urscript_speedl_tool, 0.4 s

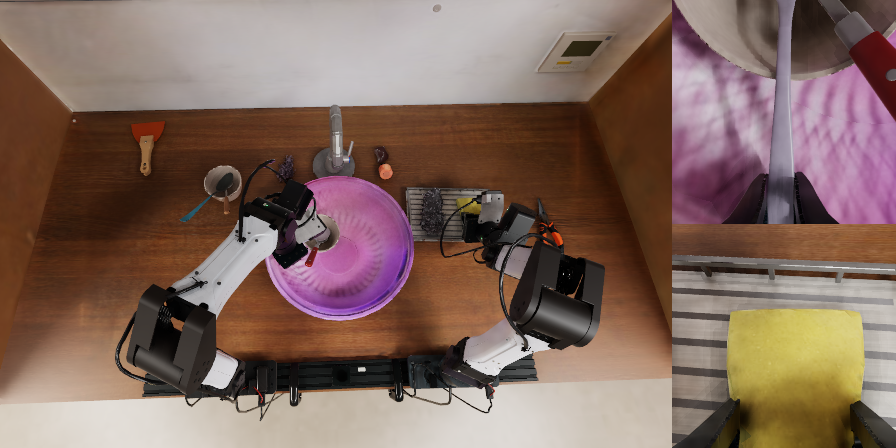R 377 892 366, -5 69 73, 100 1 6, 45. L -106 819 245, -2 100 8, 61 8 -79, 12. Camera 915, 1 93 36, 100 -1 0

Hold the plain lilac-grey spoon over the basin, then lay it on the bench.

speedl(in_tool([0.065, -0.012, -0.067, -0.01, 0.00, -0.02]), a=5) # right
rq_move(161) # right
speedl(in_tool([0.006, -0.009, -0.113, 0.00, 0.00, 0.00]), a=5) # left
rq_move(255) # left
